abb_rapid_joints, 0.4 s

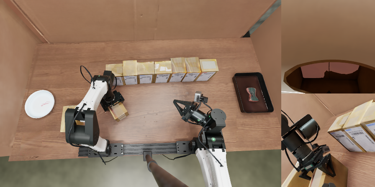R joints -2 25 16 -2 -55 36, 211 -122 244, 63 77 -9, 51 -49 -71, 0. L joints -7 100 66 -69 8 -38, 244 195 74, -23 -13 -96, 53 -85 -1, 78. Camera 34 43 908, 32 0 -95, -3 -100 -1
T_ROB_R: MoveAbsJ [-2.1,24.9,16.2,-2.2,-54.9,36.5], vmax, fine, tool0;
T_ROB_R: g_MoveTo 0.0;
T_ROB_L: MoveAbsJ [-7.1,99.5,65.7,-69.0,7.7,-37.9], vmax, fine, tool0;
T_ROB_L: g_MoveTo 78.2;

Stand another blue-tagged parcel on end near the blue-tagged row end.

T_ROB_L: MoveAbsJ [-7.1,98.3,68.8,-73.4,7.7,-38.0], vmax, fine, tool0;
T_ROB_L: g_MoveTo 67.2;
